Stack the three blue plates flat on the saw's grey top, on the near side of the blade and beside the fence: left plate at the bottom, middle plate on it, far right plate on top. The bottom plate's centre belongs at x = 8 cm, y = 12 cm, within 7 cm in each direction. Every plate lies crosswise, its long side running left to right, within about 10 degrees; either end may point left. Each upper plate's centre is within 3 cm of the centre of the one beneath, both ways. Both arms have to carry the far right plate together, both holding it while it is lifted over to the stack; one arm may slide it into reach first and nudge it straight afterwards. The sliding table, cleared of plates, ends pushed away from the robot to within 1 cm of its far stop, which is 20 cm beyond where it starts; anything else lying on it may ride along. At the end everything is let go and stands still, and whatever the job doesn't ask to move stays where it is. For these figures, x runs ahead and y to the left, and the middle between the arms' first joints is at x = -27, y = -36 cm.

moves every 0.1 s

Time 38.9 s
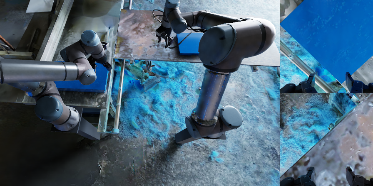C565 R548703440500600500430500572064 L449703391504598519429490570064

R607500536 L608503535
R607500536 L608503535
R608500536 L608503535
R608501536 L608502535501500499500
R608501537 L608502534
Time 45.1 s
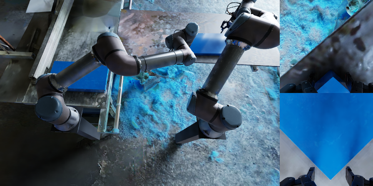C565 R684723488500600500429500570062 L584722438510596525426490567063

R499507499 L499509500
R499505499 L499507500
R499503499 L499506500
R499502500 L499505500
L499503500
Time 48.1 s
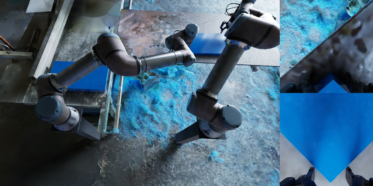C565 R684724488500600499429500570056 L584724438509596525426490567057

R498498499500500500474 L502498501500500500474
R498498499500500500470 L502499501500500500469
R498498499500500500471 L501501501500500500471
R497498499500500500476 L502501501500500500474
R497497499500500500476 L502500501500500500474
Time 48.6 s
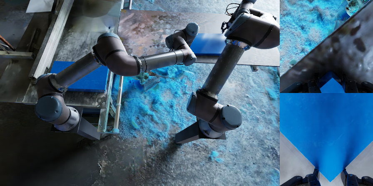C565 R684724487500600500429500570044 L584723438509597525426490567046

R497490500500499500476 L502493501500500500474
R496484500 L502486501
R496472500 L502474501
R496462500 L502463501
R496467501 L503466501
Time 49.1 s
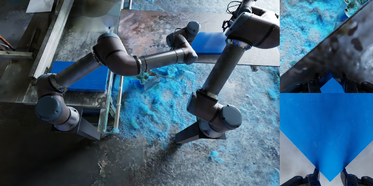C565 R684719487500600500428501570043 L584719438507597524426489567046

R496474501 L503470502
R496484501 L504480502
R496491500 L504487502
R496495500 L504490502
R496497500 L503492502
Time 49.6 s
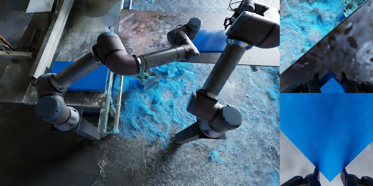C565 R684714487501600500428501570043 L584714438507597524426489567046

R495498500 L503494501
R495499500 L503495501
R495499500 L503495501
R495499500 L503495501
R495499500 L503495502
R495499500 L503495502
R493497500 L502493501
R491495499 L501492501
R486491498 L496487501
R482487498 L491482500
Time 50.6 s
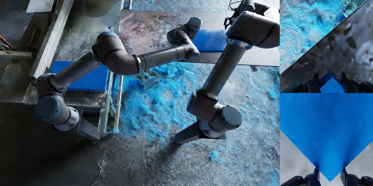C565 R684713487501600500428501570043 L583714438507597524426489567046

R475481496 L484476499
R468476495 L477471498
R459473493500500501490 L467468496
R450471492 L459466495
R438474490 L446469493
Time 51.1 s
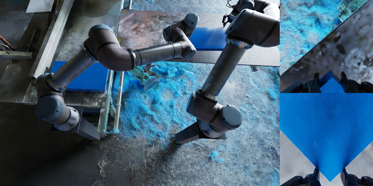C565 R675706485501600500429500570043 L575707436507597524426489567046

R428477488 L436472491
R417484486499501501490 L426479489501501498490
R409490485 L418485488
R404494484 L413490487
R401497483 L410493486
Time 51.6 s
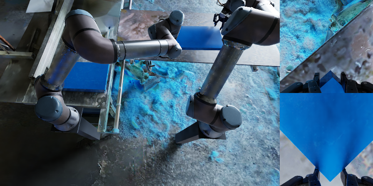C565 R653701481501600500429501571043 L552702433507597524427489567045

R399498483 L409495485
R399499482 L408495485
R399499482 L408496485
R399499482 L408496485
R399499482 L408496485
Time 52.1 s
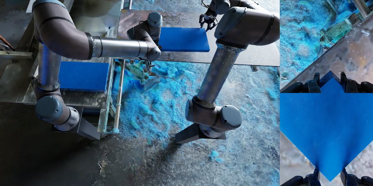C565 R624701476501600500430501571043 L523702428507597524427489567045

R399499482 L408496485501501498490
R399499482 L408496485
R399499482 L408496485
R399499482500500501490 L408497485
R399499482 L408497485
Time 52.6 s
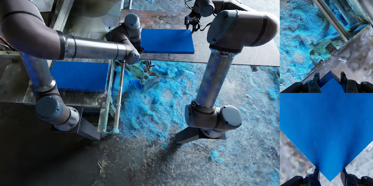C565 R596701471501600499430501571043 L495701423508597524427489568045

R399499482 L408497485
R399499481 L408497485501501499490
R399499481 L408497485
R399499481 L408498486
R399499481500501501490 L408498485
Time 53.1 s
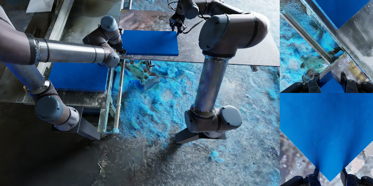C565 R567701465501600500430501571043 L466701418508597524427489568045

R399500480 L408498484
R399500478 L408498482500501499490
R400500476 L409498480
R401500474 L410498478
R401500472 L410498476
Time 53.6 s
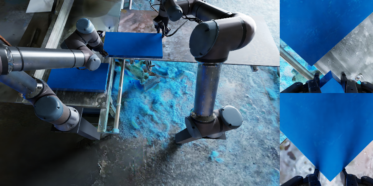C565 R539701459501600500431501572042 L438701412508597523428489568045

R402500469 L411499473
R403500466 L412499470501501499490
R404500462 L413499466
R405500459 L414499463
R407500455 L416499459
